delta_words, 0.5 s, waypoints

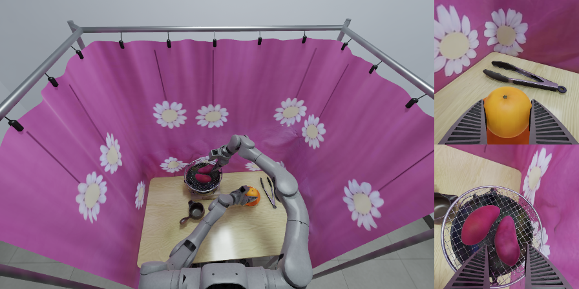R -18 1043 732, -44 88 16, -23 -28 93, 62. L 267 1231 634, 67 57 47, 56 2 -83, 76. Camera 1307, 1 75 66, 100 -2 0

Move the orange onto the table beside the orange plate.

R right 0 open 2 L right 20 up 7 near 130 cw 8 close 41
